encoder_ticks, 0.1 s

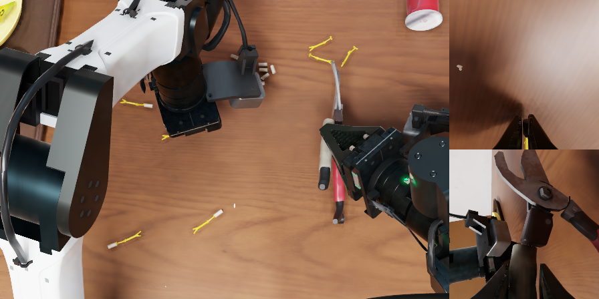R joints 29 99 17 59 -15 87, 310 -34 87, 66 66 -36, -30 -22 -93, 20. L joints -17 122 82 -55 1 54, 353 149 20, -8 2 -100, -94 -34 7, 4. Camera -8 -1 868, 36 11 -93, 6 -99 -10
2382,3171,2242,2723,1876,3042,20,1856,3436,2982,1418,2054,2663,4

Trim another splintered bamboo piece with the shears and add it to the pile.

2382,3171,2242,2723,1876,3042,0,1856,3393,3040,1355,2054,2639,1
